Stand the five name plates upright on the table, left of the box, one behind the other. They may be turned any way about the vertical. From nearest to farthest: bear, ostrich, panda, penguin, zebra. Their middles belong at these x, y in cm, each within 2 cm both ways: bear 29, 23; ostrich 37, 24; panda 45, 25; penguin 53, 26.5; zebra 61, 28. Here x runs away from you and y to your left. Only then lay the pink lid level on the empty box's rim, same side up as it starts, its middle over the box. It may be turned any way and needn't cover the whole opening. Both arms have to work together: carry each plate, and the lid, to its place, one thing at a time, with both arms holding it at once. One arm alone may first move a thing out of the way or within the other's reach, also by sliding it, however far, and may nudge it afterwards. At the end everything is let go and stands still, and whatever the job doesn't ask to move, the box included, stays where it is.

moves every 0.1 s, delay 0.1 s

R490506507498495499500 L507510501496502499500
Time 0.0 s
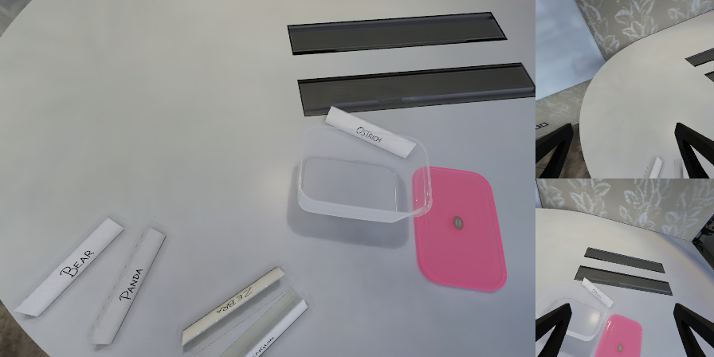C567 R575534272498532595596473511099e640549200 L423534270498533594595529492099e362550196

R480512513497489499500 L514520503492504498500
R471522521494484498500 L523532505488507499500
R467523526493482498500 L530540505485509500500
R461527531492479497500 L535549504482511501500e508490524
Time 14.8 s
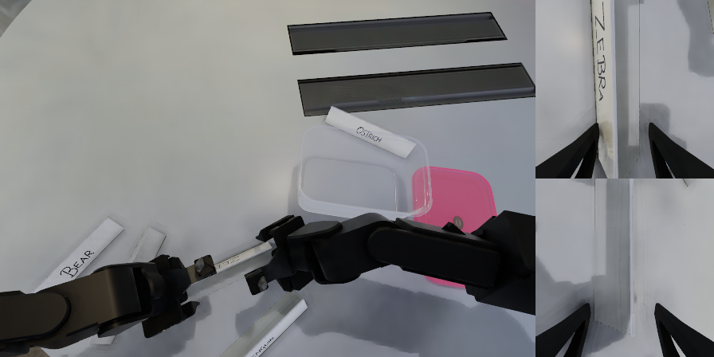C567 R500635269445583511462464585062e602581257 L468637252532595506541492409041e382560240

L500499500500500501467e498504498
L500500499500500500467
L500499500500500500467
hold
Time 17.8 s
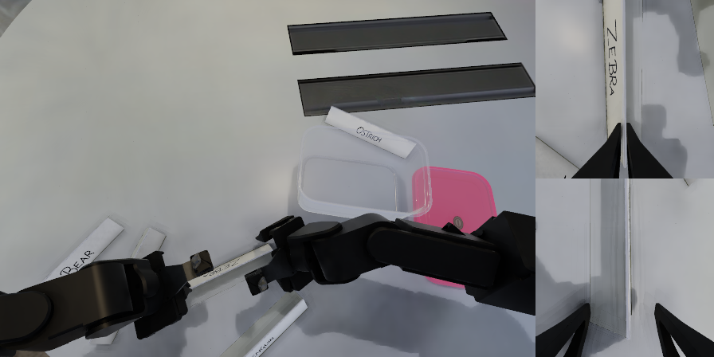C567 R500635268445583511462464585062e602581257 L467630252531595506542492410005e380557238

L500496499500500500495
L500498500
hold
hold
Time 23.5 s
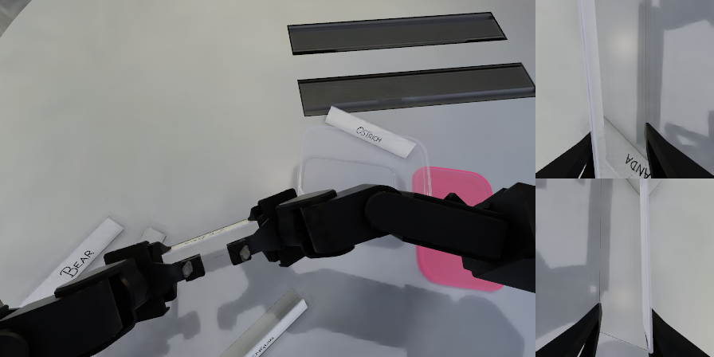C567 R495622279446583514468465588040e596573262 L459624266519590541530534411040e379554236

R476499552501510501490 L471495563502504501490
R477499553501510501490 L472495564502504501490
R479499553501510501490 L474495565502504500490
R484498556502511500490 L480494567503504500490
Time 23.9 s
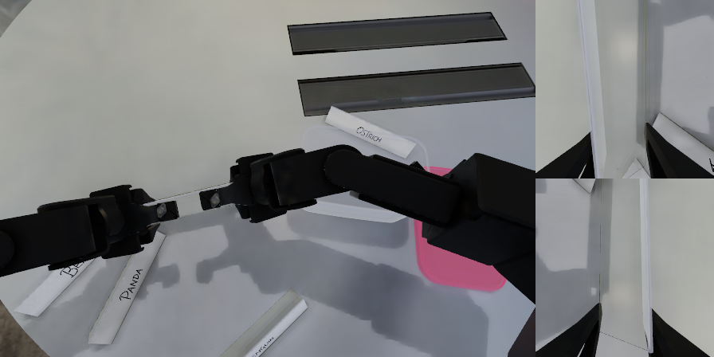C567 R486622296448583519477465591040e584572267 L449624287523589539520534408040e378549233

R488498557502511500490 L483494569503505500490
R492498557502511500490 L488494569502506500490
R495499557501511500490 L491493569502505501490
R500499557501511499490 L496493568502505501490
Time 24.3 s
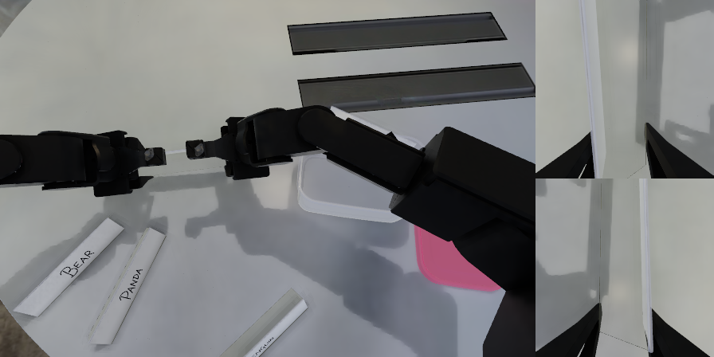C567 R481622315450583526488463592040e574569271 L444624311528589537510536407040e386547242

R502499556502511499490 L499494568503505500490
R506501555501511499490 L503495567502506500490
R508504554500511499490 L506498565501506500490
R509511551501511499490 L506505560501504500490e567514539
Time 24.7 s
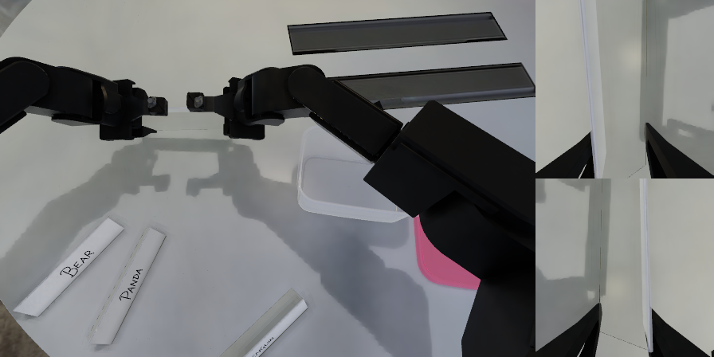C567 R481620335453582533500462593040e562566273 L443622336532588536498538408040e403547256

R509517547501511498490 L506510555501503500490
R508527531500508497490 L506522537
R507532521500506497490 L505525524501499500490
R505531510500503499490 L500524509
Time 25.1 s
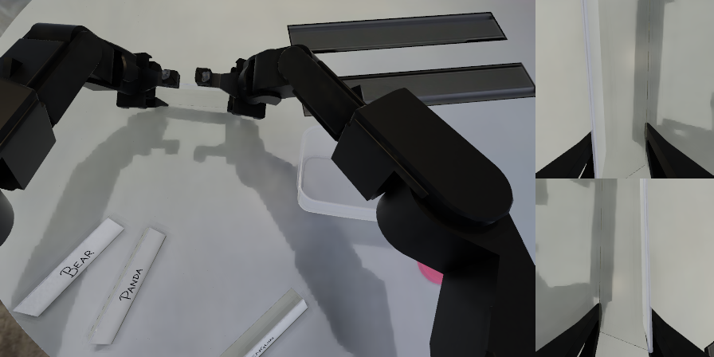C567 R483626350456581538508461592040e548565274 L445628354534587535492540409040e428554269

R502529503499503499490 L500522502
R503518501 L502511500e501510501
R502509502 L501503500
R505504503 L505500501500498496490
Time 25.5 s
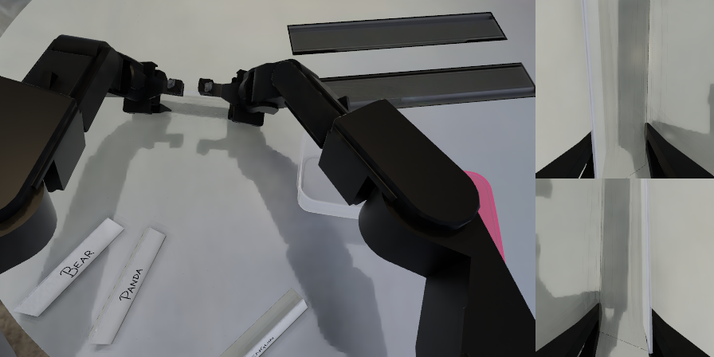C567 R482633350456581538510462592040e543568274 L445634355532588534490539408040e434560271

R505503503 L503500500500499497490
R505503503
R504503503
R503502502
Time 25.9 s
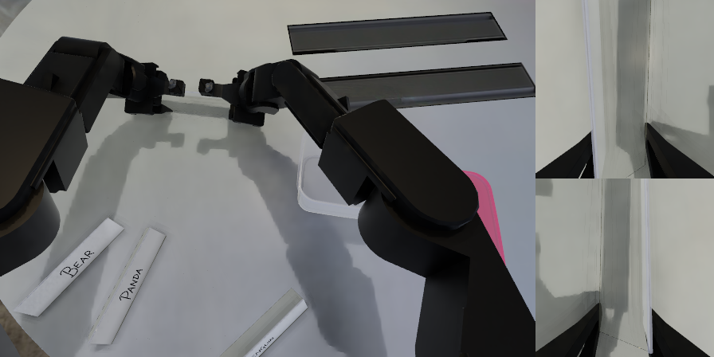C567 R482634350457582538510462592040e543568274 L445635355532588534491539408040e434561271

R503502502 L501498500
R502502501 L501498500
R502502501 L501498500
R501501501 L501498500
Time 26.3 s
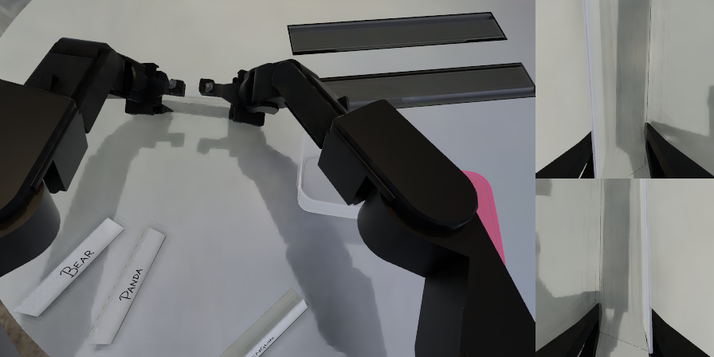C567 R482634350457582539510462592040e543568274 L445635355533588534491539408040e434561271

R502502501 L501498500
R502502501 L501498501
R502502501 L501498500
R502502501 L500499501
R502502500
R502502500
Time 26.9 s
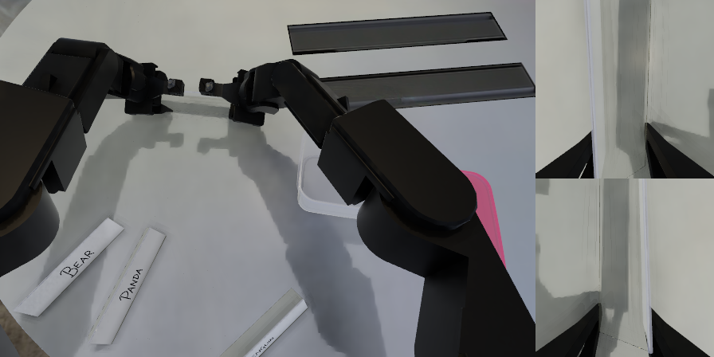C567 R482634351457581539510462592040e543568274 L445635355534588534492539408040e433561271

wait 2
R500501499500500499517 L500499500500500501517
R500501500500500499517 L500499500500500501517
R499501499500499500515 L500500500500500501515
R497502496 L497501501
R496501495 L497501501
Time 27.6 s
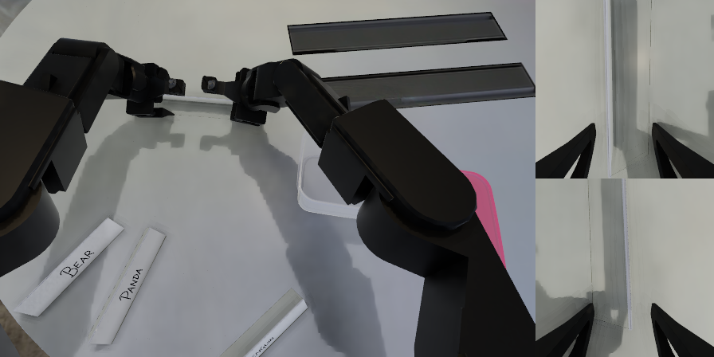C567 R484634352459581541512461591055e543568274 L446635354535587534493539408054e433561271

R497500497 L498501500
R497500497
R498488495 L499489498
R498475493 L499478495
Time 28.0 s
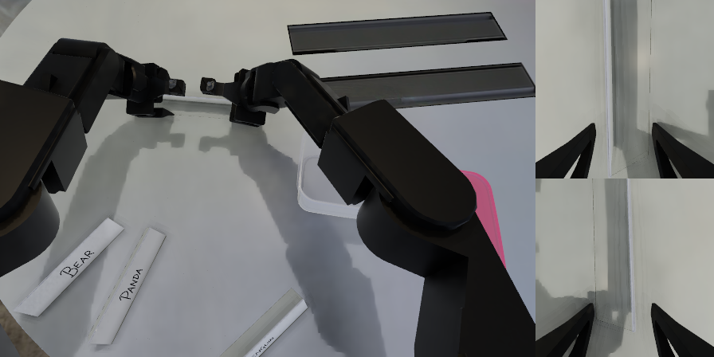C567 R483634351459582540510461592055e544568274 L446635354534588534492538408054e432560270

R498459486499498502500 L500462491500500497500
R500448482500496502500 L497454488501500497500
R501458462498488502500 L506465475499501493500
R504474443494483500500 L516478462496502488500
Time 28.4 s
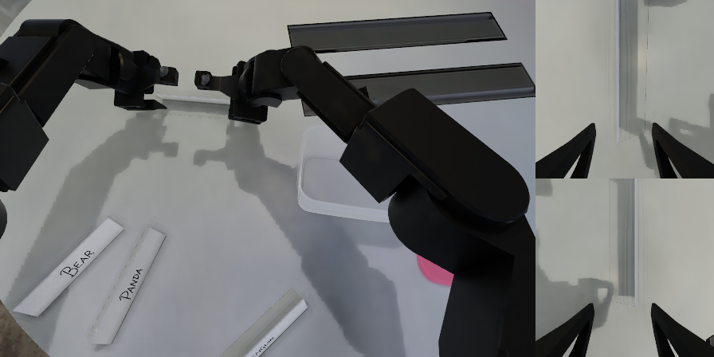C567 R484622344459584536506464593055e555564274 L446622350535587534495538408054e420553266

R507488434493481499500 L521494450495503486515
R508493433494480498500 L521502445495502485515
R509496431494481498500 L520508439494501488509
R511498432495483498500 L518509437494500492500
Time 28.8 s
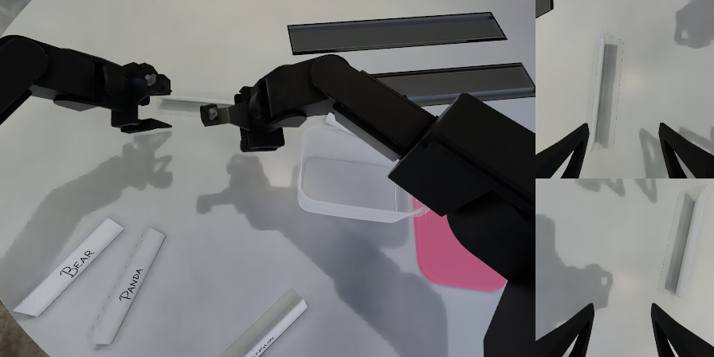C567 R489618319456588517482473595055e572562272 L453617334550581531504534406068e400552256

R515500432495485497500 L519502436495501495500
R516502432495486496500 L519499435496501496500
R516502431496486496500 L517498433497500498500
R516501431496487497500 L515499431496500499500
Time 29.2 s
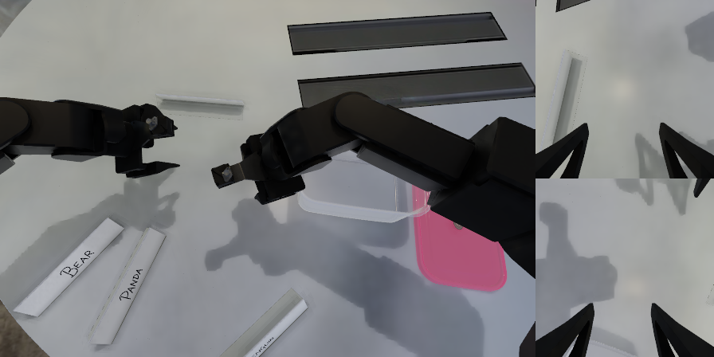C567 R495618294459591502462481591055e584562268 L459617312554579530511529405069e386554244

R518501431496487497500 L515498429495501500500
R519501432497487497500 L515498431496500501500
R518502432497488497500 L514498433497500501500
R518502433497488496500 L513499434496500501500
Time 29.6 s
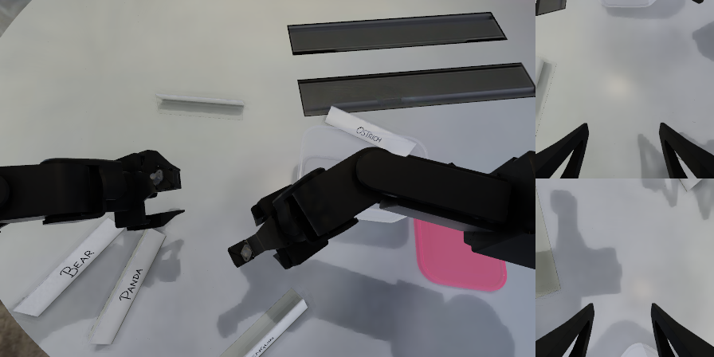C567 R503619269464593493447487584055e593561264 L464615289552580530515526405069e378555234

R517505440497489497500 L511502442496500501500
R515506448497491497500 L509503448496500501500
R512509463498494498500 L506509461496500501500
R508513470497495499500 L504513470497501500500e496513495
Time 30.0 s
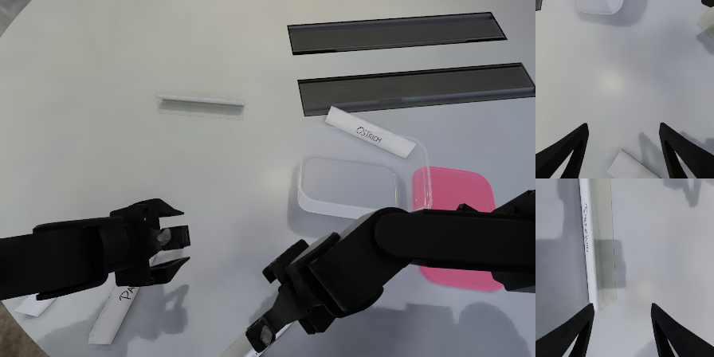C567 R509621249470595487437491577055e597562262 L468615271550582529518523404069e374555229

R505510485 L500512484e497511497
R503504493 L498506492
L497499501
L497499502
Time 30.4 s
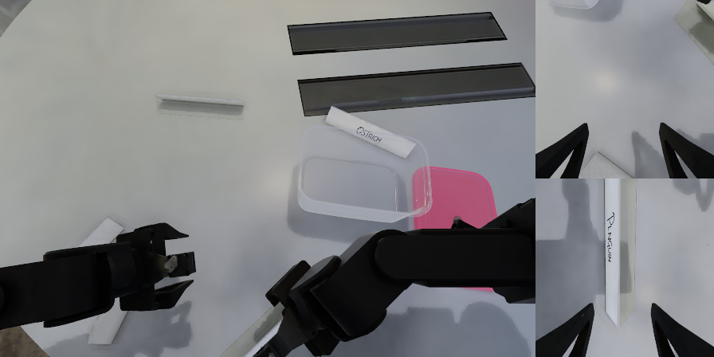C567 R510624243472594484434493575055e597564261 L469619264550583525516519403069e373558229

L497499502
L497499502
L498499501
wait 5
R500508500
R501517499
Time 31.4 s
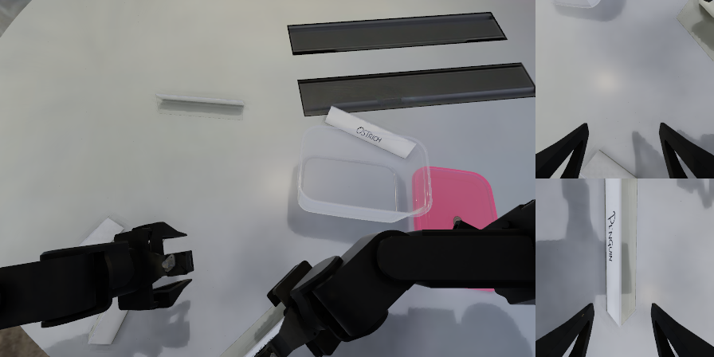C567 R510624243472595484434493575055e598565261 L468619264550583526517520403069e373558228

R501520499499500500475
R501518499499500499475
R501512502500500499487
R500509502
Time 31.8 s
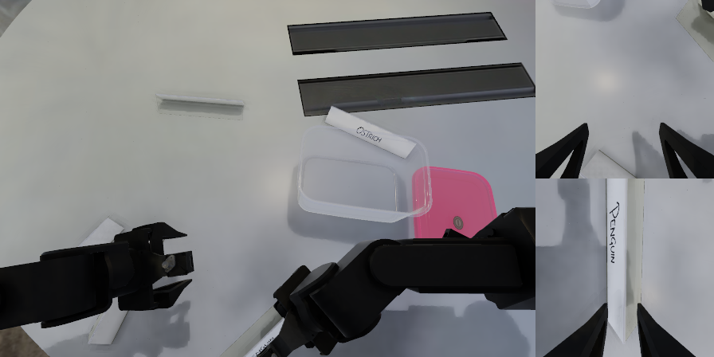C567 R511630242472595484434493574028e598570261 L468619264550583526517520403069e373558228

R500505502
R500503502
R500502502500500500471
R499502502500501500471
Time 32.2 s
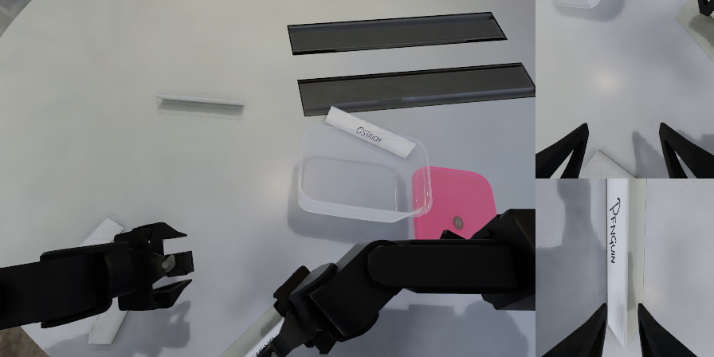C567 R511632242472595484434493574023e598571261 L468619264550583526517520403069e373558228

R500502502500501500485
R500501502500500500492
R500502502500500500492
R500502502500501500492
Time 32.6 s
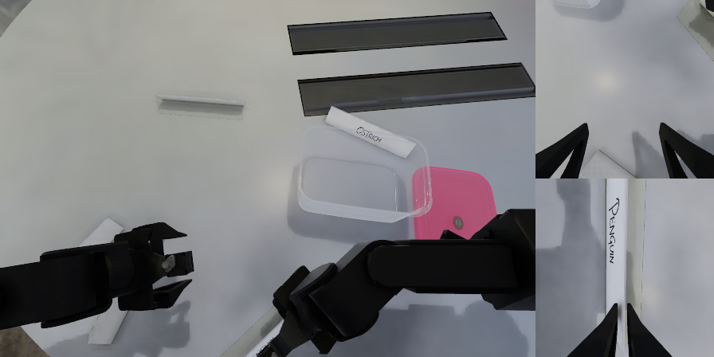C567 R511632242471594484433493574009e598571261 L468619264550583526517520403069e373558228

R500498503
R500495503
R500489503
R500483502
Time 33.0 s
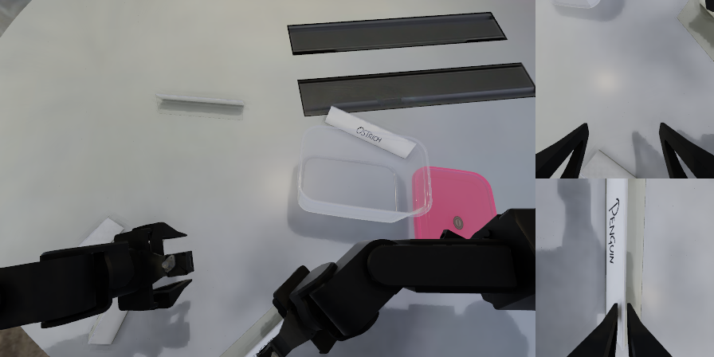C567 R511631242471594483434493575008e598570261 L468619264550583526517520403069e373558228

R499480510502504500493
R497481516502507500500
R496486521502510500500
R495490527502513501500
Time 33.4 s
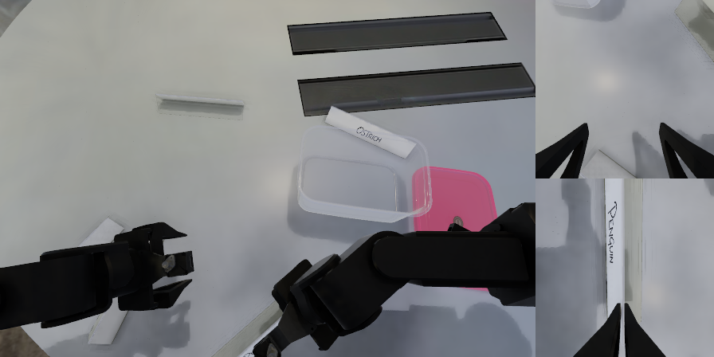C567 R510628245472595484439495579003e598567261 L468619264550583526517520403069e373558228

R494492529502514501497
R494493529501514501497
R493492527501514501497
R493492527502514501497
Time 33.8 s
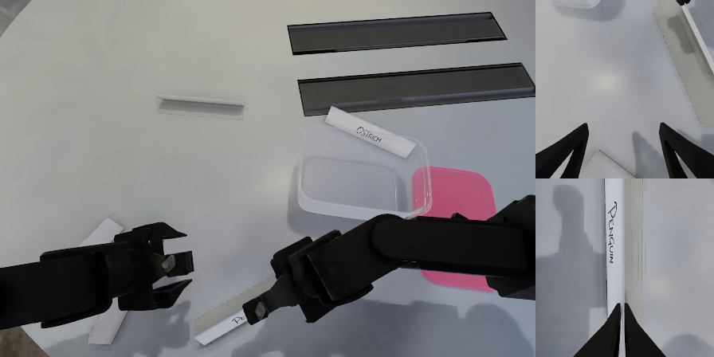C567 R509627255470595490456495590003e599566261 L468619264550583526517520403069e373558228

R494492516501507501497
R494492514501506501497
R493492515501508501497
R492492514501507502497
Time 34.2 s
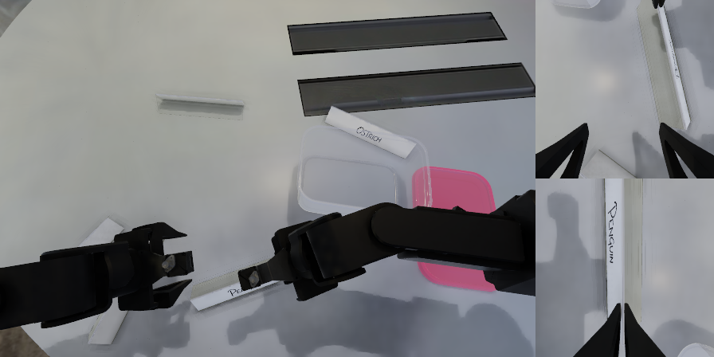C567 R508627262469595496469495595003e599566261 L468619264550583526517520403069e373558228

R491492511501505502497
R491493509501504501497
R491492508501503501497
R492492506500502501497
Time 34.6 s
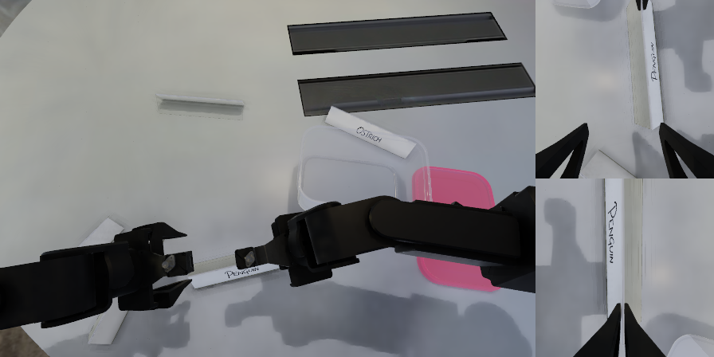C567 R507627266469595499478494597003e598566261 L468619264550583526517520403069e373558228

R492492506500503502497
R492493508501504502497
R492493505
R493493502
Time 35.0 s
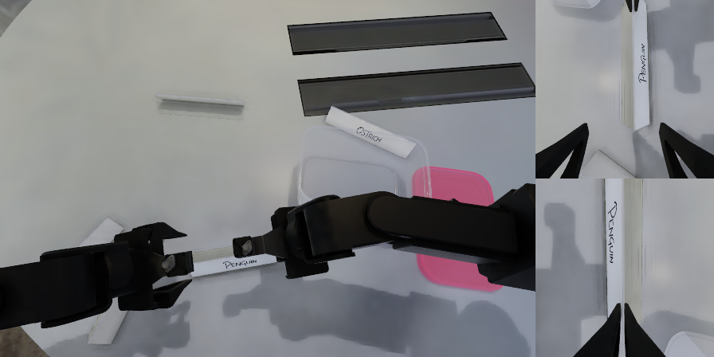C567 R506627269469595501483494598003e598567261 L468619264550583526517520403069e373558228

R493493500
R494493500
R494493500
R494493500
R495495499
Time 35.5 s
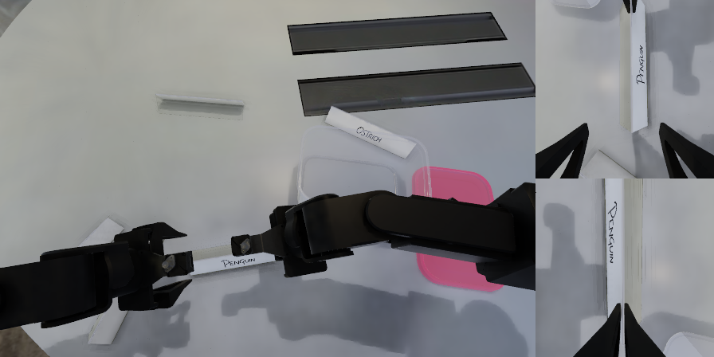C567 R505627269468595501483494598003e597567262 L468619264550583526517520403069e373558228

R497497499
R499497500
R499497500
hold
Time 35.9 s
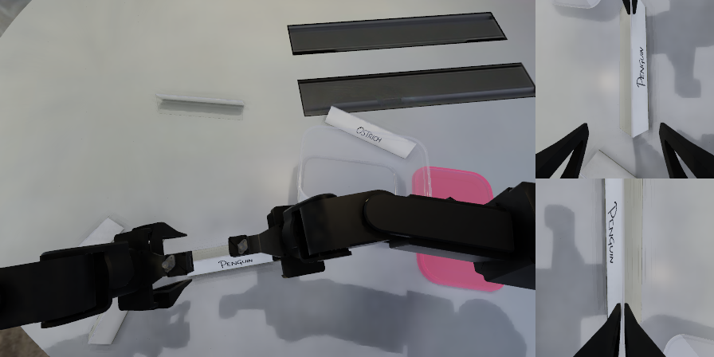C567 R505626269468595500483494598003e597567262 L468619264550583526517520403069e373558228

hold
hold
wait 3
L501510501
L501521501
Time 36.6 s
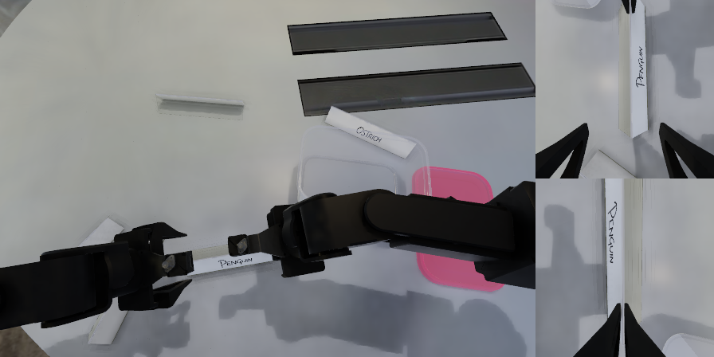C567 R505625269468595501483493598003e597566262 L468619265550583527517521404069e373558228

L501533497497499500495
L501542495496499501495
L501537497496500501500
L500532499496499501500
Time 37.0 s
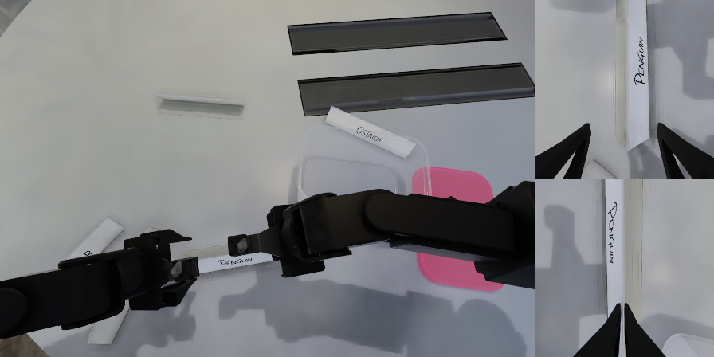C567 R505625269468595501483493598003e597566262 L469627264550582528517523404064e374562230

L499522502
L500518500
L500511501
L499510501
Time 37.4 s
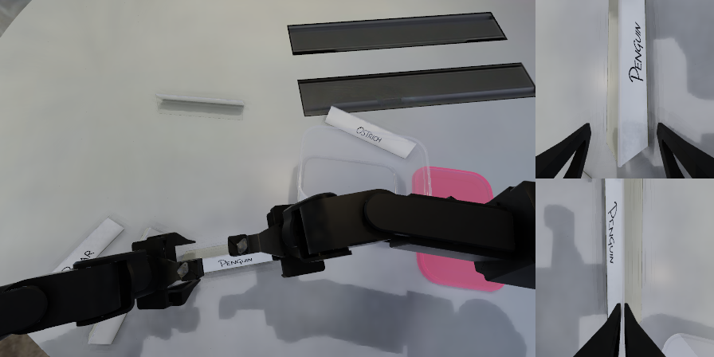C567 R505625269468595501483493598003e597566262 L469632264550582528518522404064e375565231

L500509500498500501460
L500509500498500501460
L500509500498499500460
L499508501499499500466
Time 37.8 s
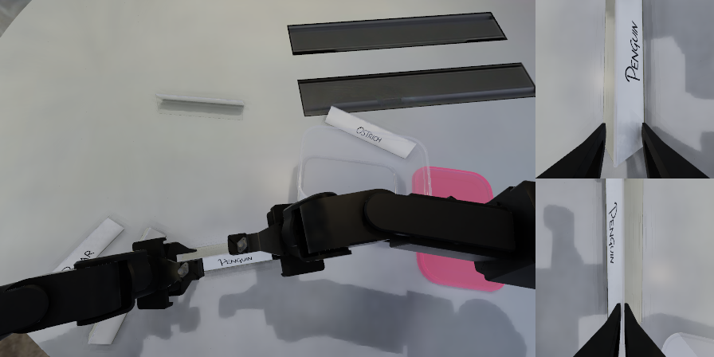C567 R505625270468595501484493598003e597566262 L469633264550582527517521404034e375565231

L499507500499500501467
L499505500499500501468
L499504500499499500469
L499502500
